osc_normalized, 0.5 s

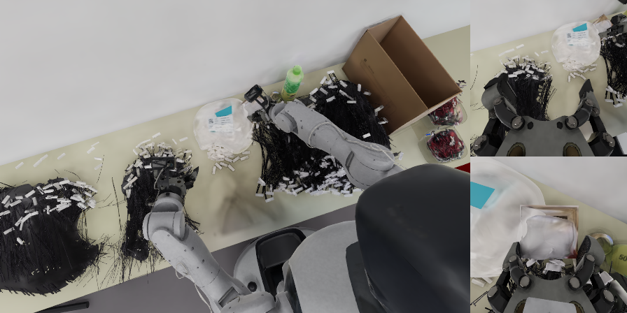R 647 -28 34, 58 28 -77, 44 -90 0, 111. L 454 335 208, 77 -24 -60, -29 -96 2, 121. Camera 186 221 1156, 25 -8 -96, -31 -95 0

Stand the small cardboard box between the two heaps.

[-0.013, 0.012, 0.088, 0.001, 0.000, 0.004, -0.18, 0.000, 0.000, 0.000, 0.000, 0.000, 0.000, -1.00]
